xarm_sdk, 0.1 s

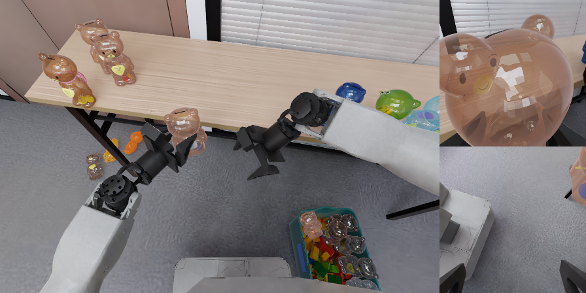R 399 -10 792, -22 61 -76, 94 34 0, 89. L 459 144 845, 79 -61 -8, -61 -79 1, 52. Base. Camera 159 58 1321, 48 0 -88, 0 -100 0
right.set_servo_cartesian([399.2, -9.9, 791.8, -179.8, -40.2, 110.0])
right.set_gripper_position(845)
left.set_servo_cartesian([459.5, 144.2, 845.5, 176.2, -85.4, -34.0])
left.set_gripper_position(489)
base.move(0.0, 0.0, 0.0)

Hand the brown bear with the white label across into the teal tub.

right.set_servo_cartesian([399.1, -9.8, 791.9, -179.8, -40.3, 109.9])
right.set_gripper_position(848)
left.set_servo_cartesian([428.8, 137.9, 822.0, 178.3, -86.3, -40.6])
left.set_gripper_position(388)
